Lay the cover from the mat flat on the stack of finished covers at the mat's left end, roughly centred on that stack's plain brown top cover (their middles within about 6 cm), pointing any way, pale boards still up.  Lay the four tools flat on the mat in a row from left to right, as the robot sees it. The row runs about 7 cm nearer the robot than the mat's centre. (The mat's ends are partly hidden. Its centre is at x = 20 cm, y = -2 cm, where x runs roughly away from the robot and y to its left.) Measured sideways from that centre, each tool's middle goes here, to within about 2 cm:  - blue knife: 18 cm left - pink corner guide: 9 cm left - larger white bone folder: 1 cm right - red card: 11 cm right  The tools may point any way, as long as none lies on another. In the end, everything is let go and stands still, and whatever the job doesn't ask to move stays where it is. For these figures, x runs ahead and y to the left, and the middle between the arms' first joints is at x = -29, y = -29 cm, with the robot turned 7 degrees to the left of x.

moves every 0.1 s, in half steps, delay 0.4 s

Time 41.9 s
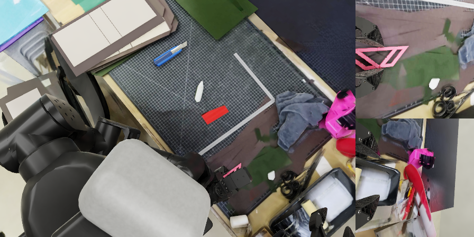C576 R610709229555557561574500433070e557606138 L546758257547585525547500412041e443705279

L494434533
L486418564499498496490
L471446611501494496490
L460480628
L452498640
L450498638501496499490
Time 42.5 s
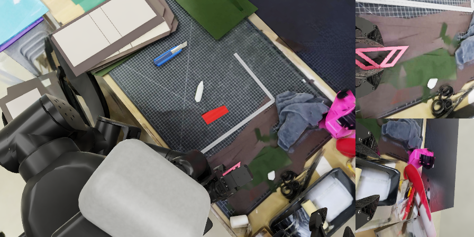C576 R610709229555557561574500433070e557606138 L544748262546585524547500412041e441705283

L450498638
L449498637
L449496637503496500490
L447496638e439462552
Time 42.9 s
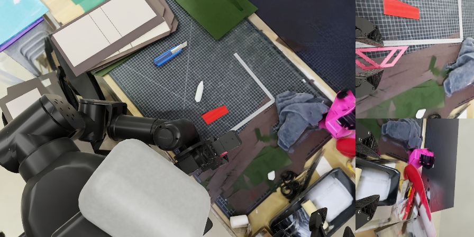C576 R610709229555557561574500433070e557606138 L535746288546585525548499412041e431702298

L447498635501496501490e441460546
L446498637
L445500638501494501490
L445500638
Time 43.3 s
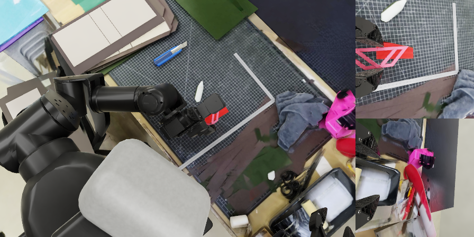C576 R610709229555557561574500433070e557606138 L525745314546585526549500413041e419694312

L445506638
L445508638503496500490e465458525
L458540596e480486503
L474572550
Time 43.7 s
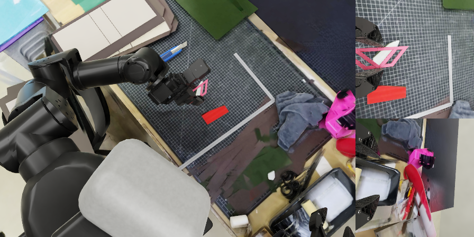C576 R610709229555557561574500433070e557606138 L515745339546585526551499414041e409685320

L486568509
L491546495
L501520493
L500510494
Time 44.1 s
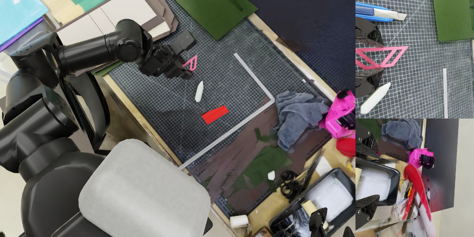C576 R610709229555557561574500433070e557606138 L508752361546584529552501415041e404680324

L501504496
hold
hold
hold
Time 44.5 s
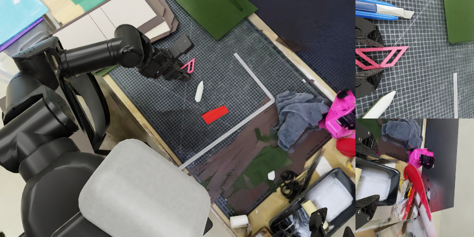C576 R610709229555557561574500433070e557606138 L507758360545585528552500415041e404681323

hold
hold
hold
L499500499500500500520
L499502499500500500520
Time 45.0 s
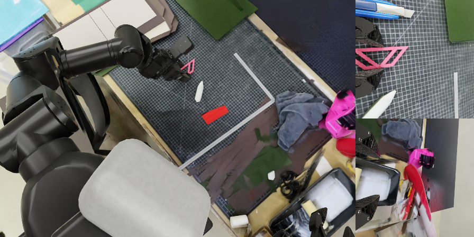C576 R610709229555557561574500433070e557606138 L507758360545585528552500415041e404681323

L499500499499500501518
L500498500500500500509
L503476503
L500456503
L488420519500500500506
L475394534501500499506
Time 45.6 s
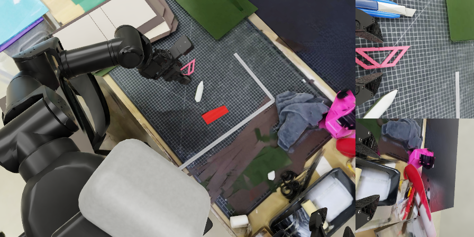C576 R610709229555557561574500433070e557606138 L507758359545585527552500415059e404681323

L456386566504498499517
L438398576503498500514e462440525
L431408580504500501521e461436521
L435412576503500500515
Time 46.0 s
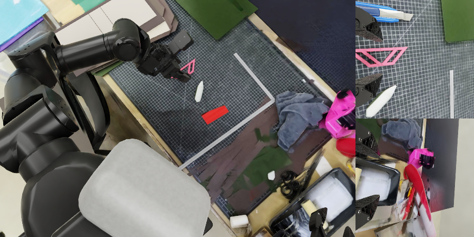C576 R610709229555557561574500433070e557606138 L505745361545585526552498415063e401676326

L449434559501498501514
L461454543501498501509
L481480517500500500505
L492492509
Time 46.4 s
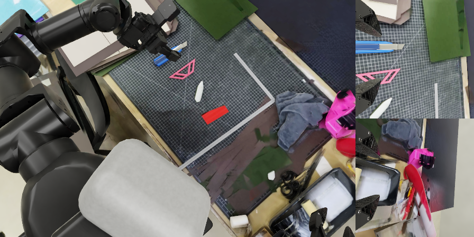C576 R610709229555557561574500433070e557606138 L492725377546585527552500415086e394664330

hold
hold
hold
hold
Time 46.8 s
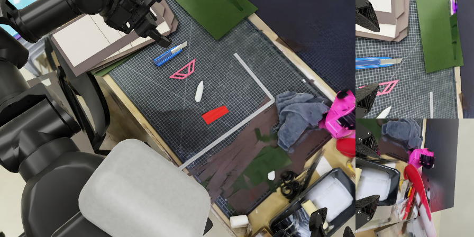C576 R610709229555557561574500433070e557606138 L488720380545585528553500415092e391659331

hold
hold
hold
hold
